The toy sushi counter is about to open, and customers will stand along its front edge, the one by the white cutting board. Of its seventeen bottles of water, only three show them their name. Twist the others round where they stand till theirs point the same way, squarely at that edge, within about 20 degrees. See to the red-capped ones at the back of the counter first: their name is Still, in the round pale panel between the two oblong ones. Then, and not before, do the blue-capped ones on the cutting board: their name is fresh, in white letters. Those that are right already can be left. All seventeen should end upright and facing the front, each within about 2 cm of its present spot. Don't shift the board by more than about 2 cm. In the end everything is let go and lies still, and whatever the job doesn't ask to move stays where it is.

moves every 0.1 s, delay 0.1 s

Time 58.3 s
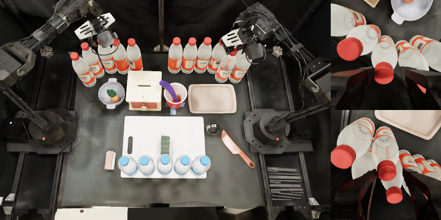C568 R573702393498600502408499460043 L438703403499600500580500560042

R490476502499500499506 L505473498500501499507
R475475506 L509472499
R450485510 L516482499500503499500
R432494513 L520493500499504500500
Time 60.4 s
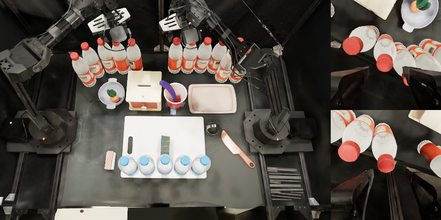C568 R516696406495600505409497459051 L453696404499600500586500551051

R502497501
hold
R501502500
R500502500
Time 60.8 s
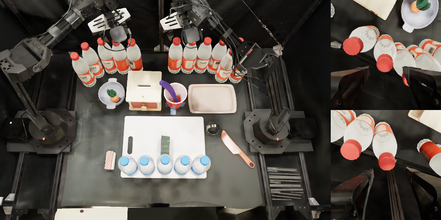C568 R517695406494600506409497459051 L453696403500600500586500551051

R500502499
R499502499
R499502500
R500502500
R500502500
R499502499
R499502499
R500502500
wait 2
R501509501498500498500 L500507500
R502516501496500496500 L500514501
R501520501496500495500 L499520499
R502518502497500496500 L499521498
R501512503499500499494 L498516498499500500494
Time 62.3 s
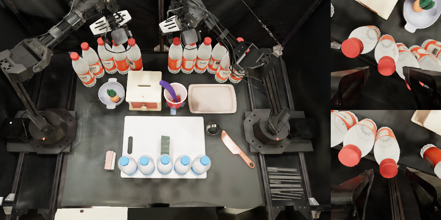C568 R517700406499600502409499460051 L454700404500600501586500551051

R501509502500500500494 L497512498499500500494
R501506501500500500486 L498507498499500500485
R502500501500500500489 L497504498499499500488
R502496500501500500481 L497502498499499500480
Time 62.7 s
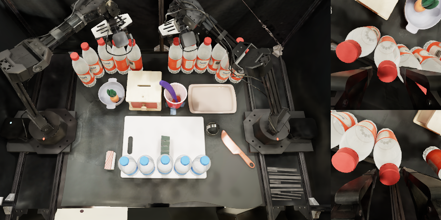C568 R517704406500600501408500460039 L454703404500600500586500550038

R502495501501500500486 L497502499500499501485
R500491501501504501492 L498497499500494501491
R498487502502509502492 L499493501500489501491
R497486503502520503492 L500492502500476500491
